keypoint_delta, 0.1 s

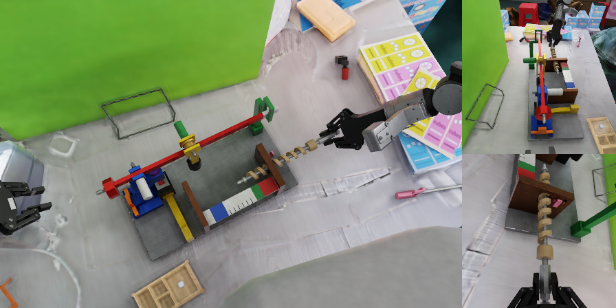R 213 859 345, -76 64 -7, -42 -41 80, 14. L -326 695 166, 70 61 37, 47 0 -88, 25. Camera 928, 0 94 34, 100 0 0

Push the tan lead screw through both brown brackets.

R495500496493494512506506489 L500500500502500496498500504
